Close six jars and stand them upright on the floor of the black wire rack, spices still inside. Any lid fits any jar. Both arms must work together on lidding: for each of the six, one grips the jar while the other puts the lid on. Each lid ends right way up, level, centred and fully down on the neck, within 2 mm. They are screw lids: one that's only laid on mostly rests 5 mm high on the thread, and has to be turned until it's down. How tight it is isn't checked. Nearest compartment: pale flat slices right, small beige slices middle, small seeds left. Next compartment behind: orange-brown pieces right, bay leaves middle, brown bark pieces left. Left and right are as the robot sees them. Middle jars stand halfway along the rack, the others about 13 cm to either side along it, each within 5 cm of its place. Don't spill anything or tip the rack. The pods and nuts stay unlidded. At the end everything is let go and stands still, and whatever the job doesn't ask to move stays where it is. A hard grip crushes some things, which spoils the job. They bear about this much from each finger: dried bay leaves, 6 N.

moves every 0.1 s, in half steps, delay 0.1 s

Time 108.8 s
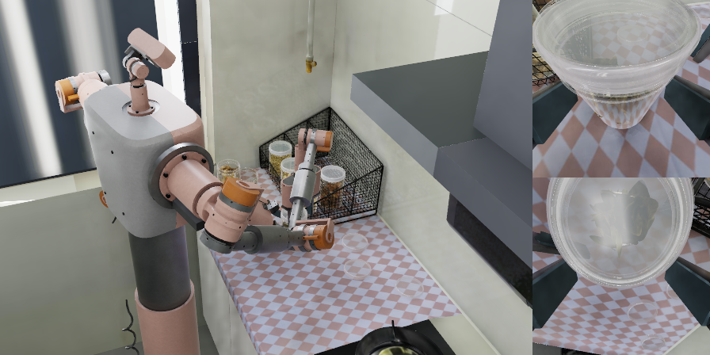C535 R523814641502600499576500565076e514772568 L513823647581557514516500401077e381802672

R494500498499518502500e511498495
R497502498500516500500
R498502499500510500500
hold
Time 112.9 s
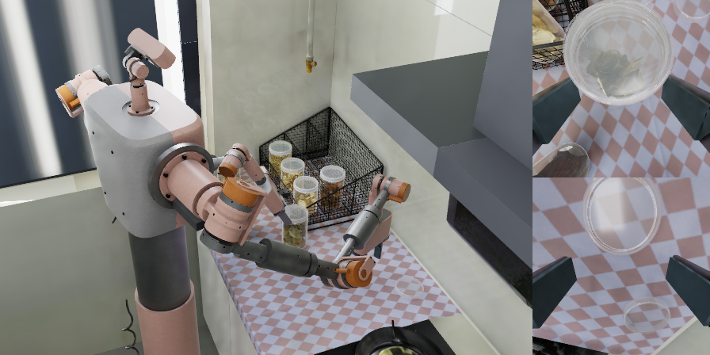C535 R574831607501600500571500571078e537774536 L512814647548587509517500401072e413789674

L501500498500500500494
L501500498500500500494
L500500500500500500504
hold
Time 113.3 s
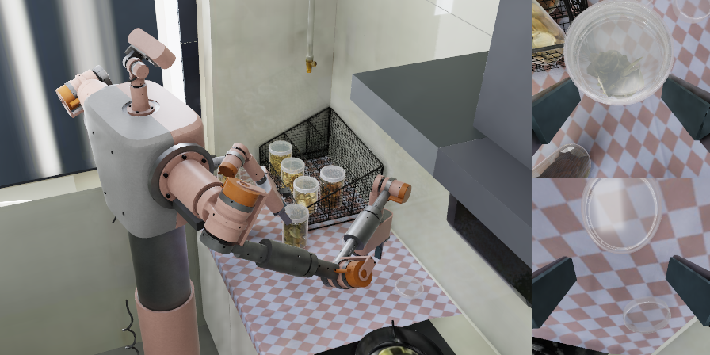C535 R574831607501600500571500571078e537774536 L512814647548587508517500401072e414789675

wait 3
R498516499 L499480502
R497534498 L497462505
R496550499 L483428510
R499560502 L468400514
R493546507 L467390533e538470529
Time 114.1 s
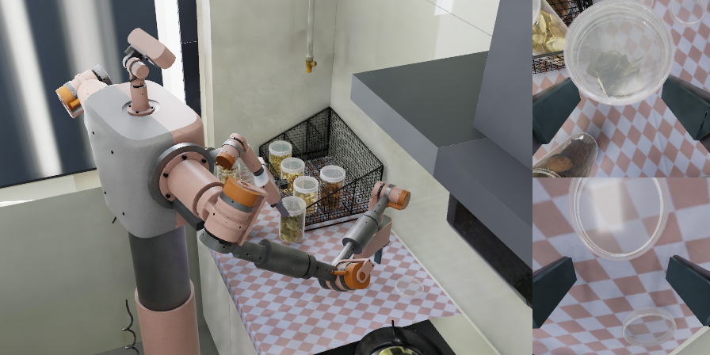C535 R574838607501600501571499570078e535776535 L508804649547588509517501401072e417787676

R486528510 L471392548500498497500e542462544
R488514511 L482400575501496498500
R491506509 L490408591501494498500
R494502505 L506424599498492499500
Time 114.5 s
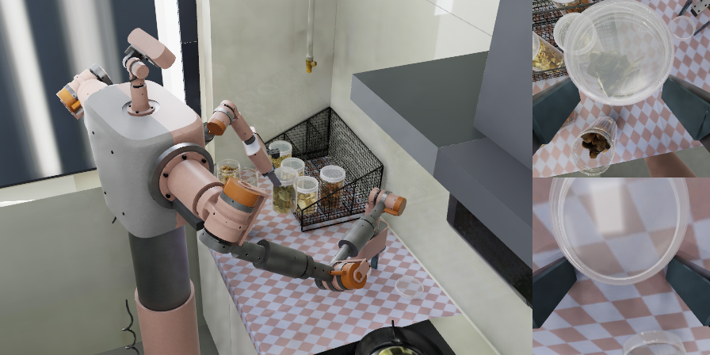C535 R572843609501600501571499571078e533777537 L503782661547588510518501402072e424780683

R495500504 L518438603498494499500e525446593
R496500502500500500494 L537462607501492498500e515444608
R497502500500500500494 L556480612503492500500
R498502499500500500489 L568496611502492501500
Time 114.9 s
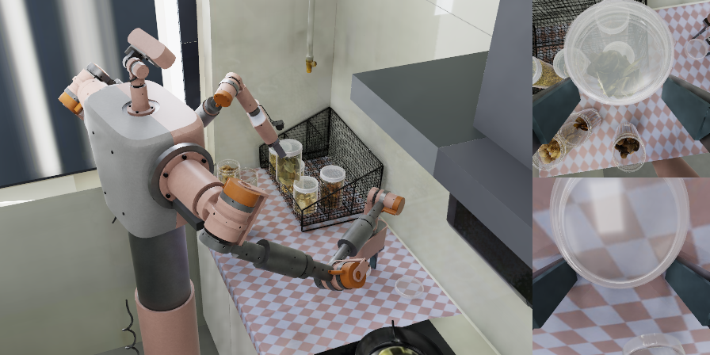C535 R572844610501600500571499571077e533777537 L509772682547587512523500403072e429770699

R498502499499500502494 L574506610500492500500e501452569
R500500500499500502494e493504507 L574508610500490500500e502448570
R500500500500500500494e491504506 L572508614502490501500
R497502500500500500504 L566506600502492501500
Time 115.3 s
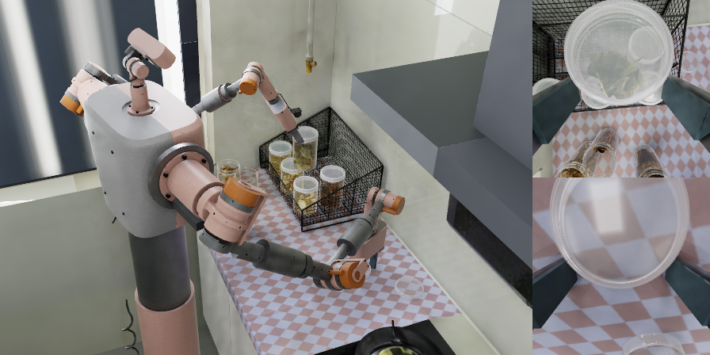C535 R572844610501600500571499571076e532777538 L524773704547587514528501404072e429761711

L560504586500494500500
L541502560e508460527
L522502538500496500500e502468526
L510502517
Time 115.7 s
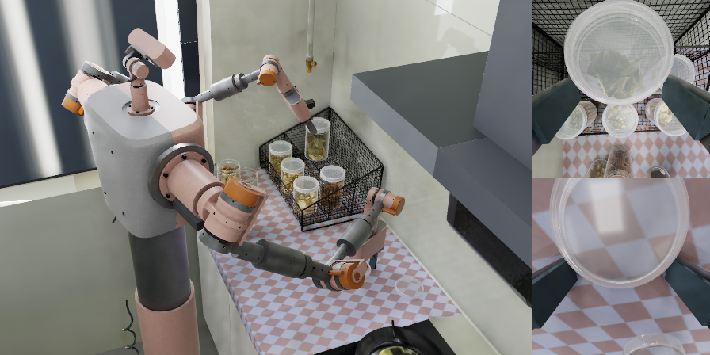C535 R571844610501600500571499570076e532778538 L535774720546587516532501405072e432753716

L504500505
hold
hold
hold
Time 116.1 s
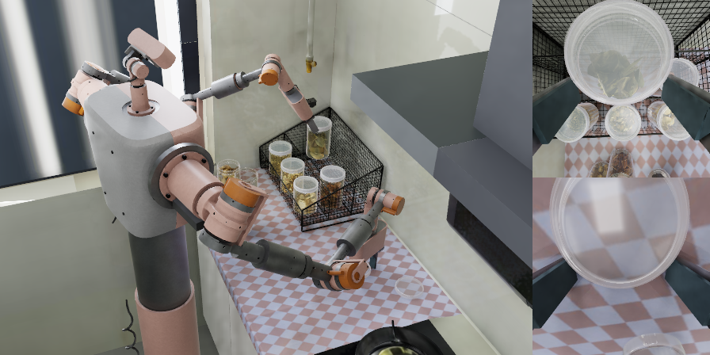C535 R571844610501600500571499570076e532778538 L536774721546587516532501405072e432751718

R502482501 L500510500
R502464501 L500522500
R483442507501478498500 L502544501
R462426512501458498500 L500564503
R440418519500440500500 L499578502e475528507
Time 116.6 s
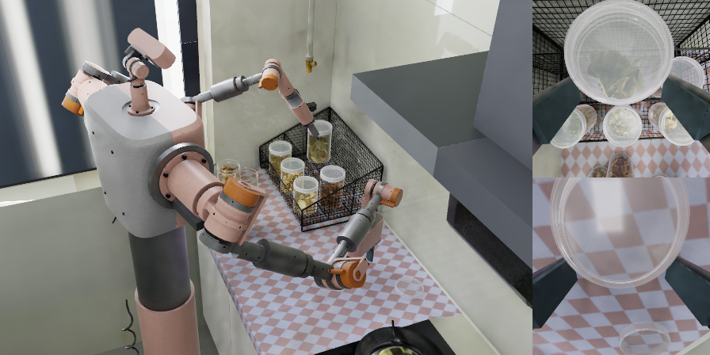C535 R568835611500600500562500578076e533776538 L537780721547587516532501405071e430754717

R430416524500426500500 L497586500e474528506
R426416526501422498500 L496586502
R427414524501424498500 L497584500
R433422522501434498500e498484535 L498566499
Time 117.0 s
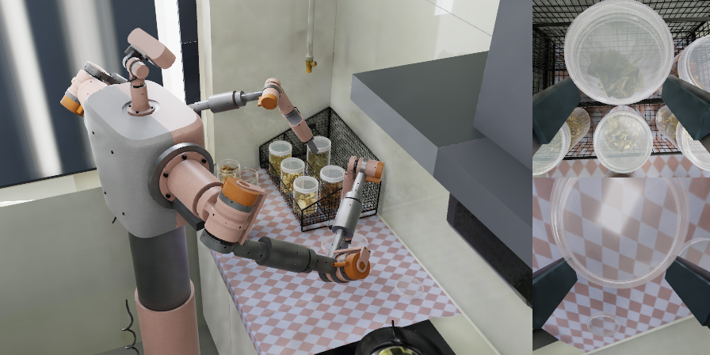C535 R553818615500600500512500599076e536773541 L537797721546587516532501405071e426760717

R442432520501440498500e492488539 L498548499
R460454516501460498500 L499530502
R479470512501478498500 L499516502
R493484507500490500500 L500506500
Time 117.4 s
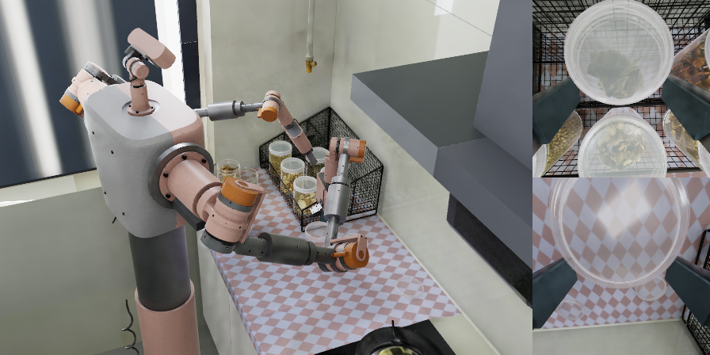C535 R541806619500600501474499596076e536771546 L536806721546587516532501405071e423764716

R500494503 Le499494509
R502496501 Le499492509
R503496502
R503498502
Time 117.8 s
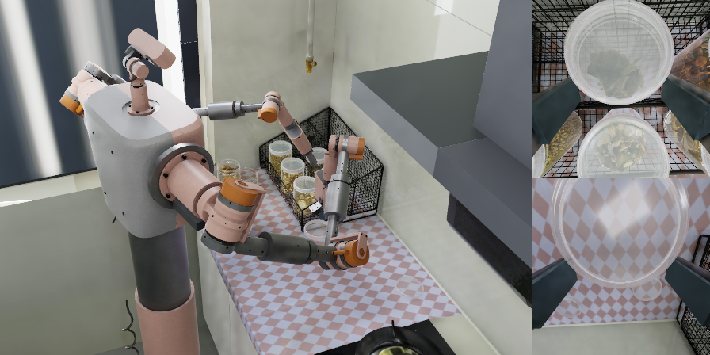C535 R541805619500600501471499596076e536770547 L536807721546587516532501405071e423763717

hold
hold
hold
L499502502500500500514
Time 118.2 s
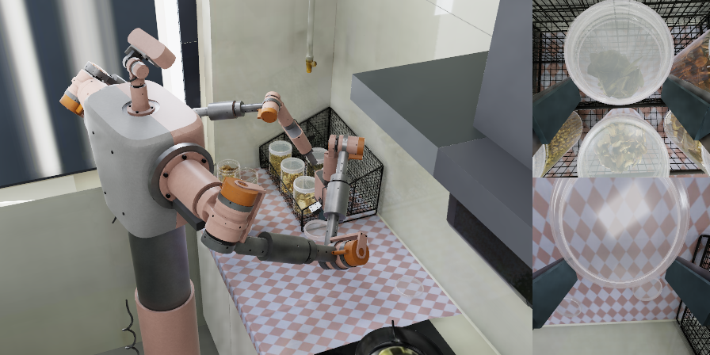C535 R541805619501600500471500596076e536770547 L536807721546587516532501405071e423763717

L500500500500500500507
hold
hold
hold
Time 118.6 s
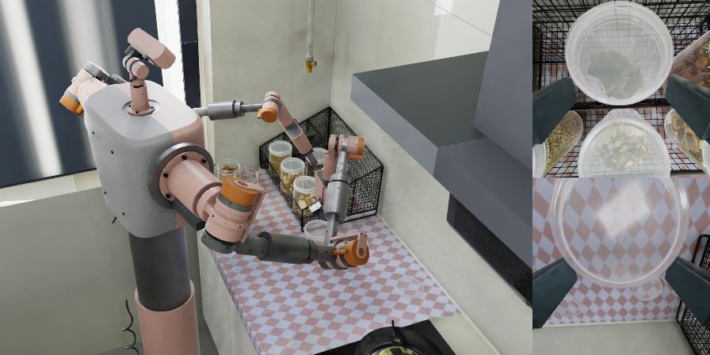C535 R541805619501600500471500596076e536770547 L536807721546587516532501405078e423763717

hold
L488478496
L476456493
L459454486501490498500
L444462478501480498500
L415482460502460497500
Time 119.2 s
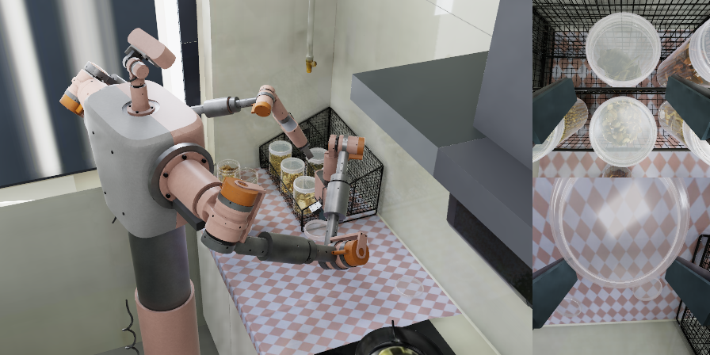C535 R541805619501600500471500596076e536770547 L530798719545587519538501408078e421765718

L390494445503442495500
L381508436503440495500
L381516436503438495500
L382530439504438498500
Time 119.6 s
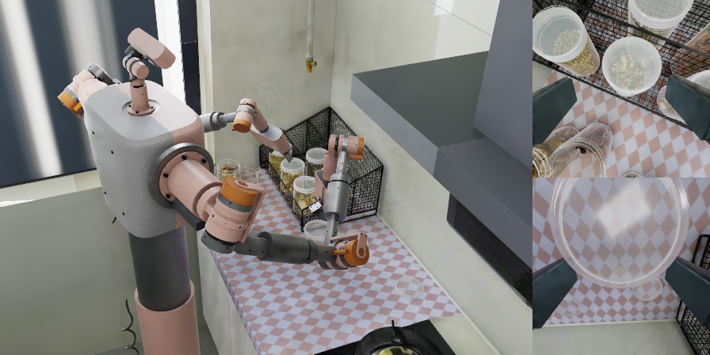C535 R541805619501600500471500596076e536770547 L507798710535585540574500433078e416776708

L384540438506440499500
L397540445504448501500
L410538451504456501500e472544414
L440526468503470500500e477530435
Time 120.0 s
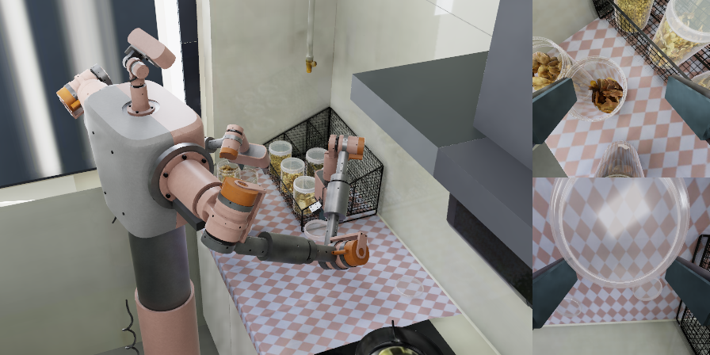C535 R541805619501600500471500596076e536770547 L484805699516582555596500471078e411787692

L463518476500482500500
L482508490500490500500
L497502498
hold
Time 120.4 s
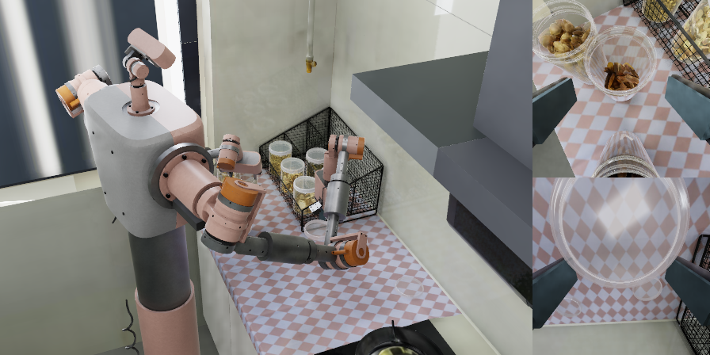C535 R541805619501600500471500596076e536770547 L477808695510582557599500483078e408791684

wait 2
L500514503
L500528507
L500546510
L502558511
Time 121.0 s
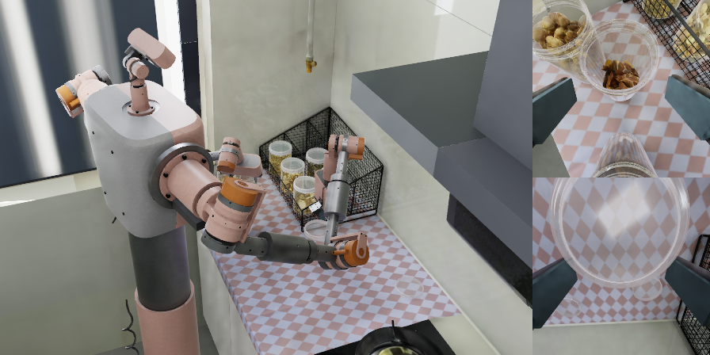C535 R541805619501600500471500596076e536770547 L477812695510582557599500483078e407792684

L501546516
L499528519
L501512516
L502504514
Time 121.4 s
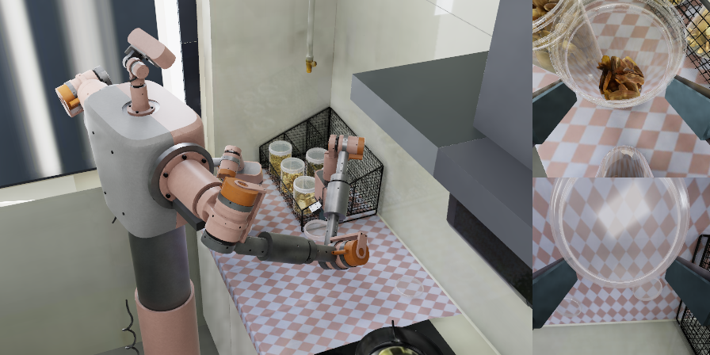C535 R541805619501600500471500596076e536770547 L478820698510582557599500483078e403793686

L501502508
hold
L500500500500502500494
L500500500500500500494
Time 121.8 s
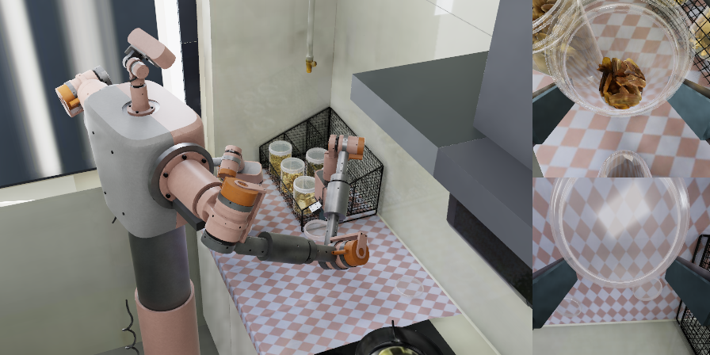C535 R541805619501600500471500596076e536770547 L478820700509582557599500483078e402793686

L500500500500500500489e500502490
L500500500500500500494
L500500500500500500494
L501500498500500500494
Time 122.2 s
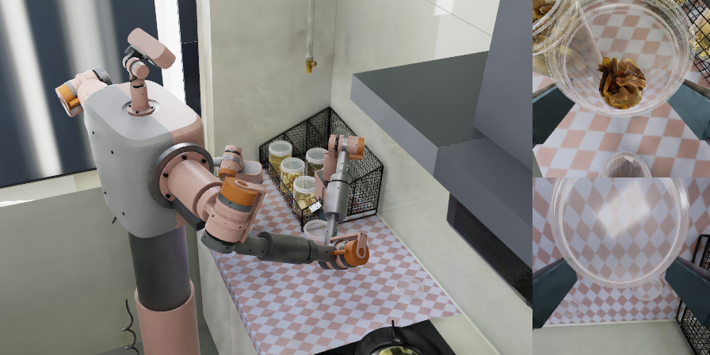C535 R541805619501600500471500596076e536770547 L478820700510582557599500483077e402794686

L500500500500500500504
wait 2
L505488496500504500500
L507476493500506500500
L526478462500528500500
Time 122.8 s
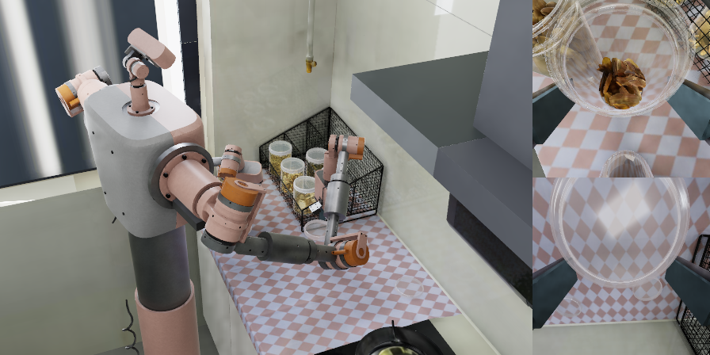C535 R541805619501600500471500596076e536770547 L478819700510582556598501481077e402793686

L550480432498552499500
L564486413500566497500
L568492403501572498500e496504492
L566496395501576498500e491508484
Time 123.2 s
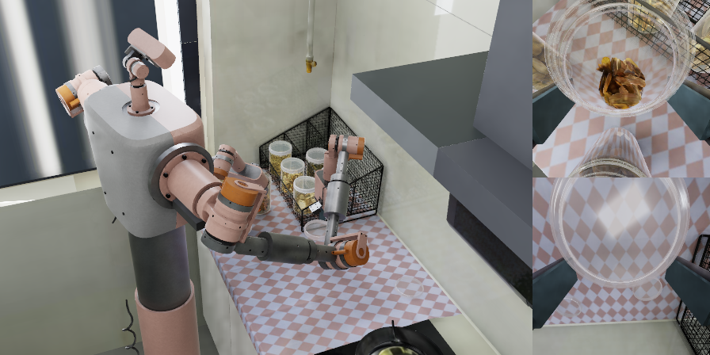C535 R541805619501600500471500596076e536770547 L489815685531582548583501444077e404792688

L564498388497576498500
L558502382498580499500
L553502379501582498500e499502492
L547504384500576497500e498506474
